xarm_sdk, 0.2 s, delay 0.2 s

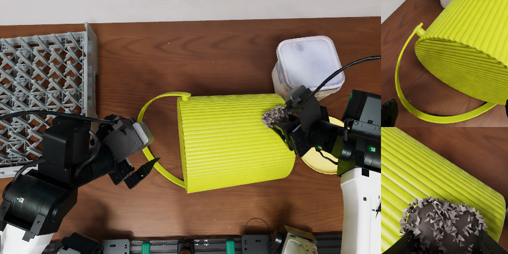R 289 -230 250, 55 49 -67, 64 -77 -4, 44. L 234 80 290, 47 -62 -63, -84 -53 -10, 91. Camera 66 -15 885, 32 -1 -95, -3 -100 0
right.set_servo_cartesian([289.1, -229.9, 249.8, -176.2, -47.5, 36.8])
right.set_gripper_position(409)
left.set_servo_cartesian([234.3, 80.1, 290.3, -170.7, -50.3, -64.8])
left.set_gripper_position(850)

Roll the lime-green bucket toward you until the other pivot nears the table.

right.set_servo_cartesian([280.4, -172.6, 245.5, -173.8, -46.1, 38.2])
right.set_gripper_position(346)
left.set_servo_cartesian([234.3, 80.1, 290.4, -170.8, -50.3, -64.7])
